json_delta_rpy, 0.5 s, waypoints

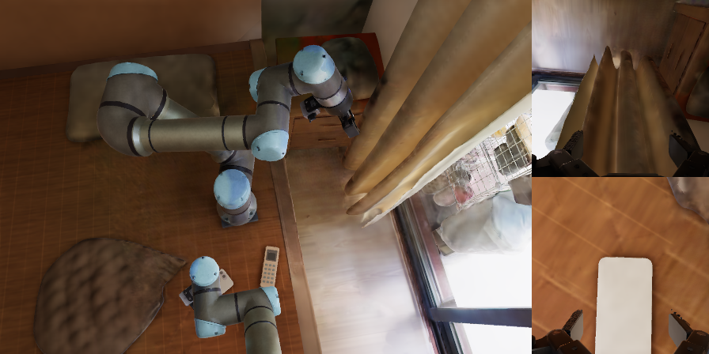R -145 83 48, -13 -6 -99, -46 89 0, 88. L 369 416 432, 48 -1 -88, 0 100 -1, 88. Camera 29 -19 1284, 8 35 -93, 98 -22 0

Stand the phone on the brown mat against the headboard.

{"right": {"position": {"x": -14.1, "y": -6.7, "z": -40.2}, "rotation": {"roll": -0.1, "pitch": 0.0, "yaw": -1.0}}}
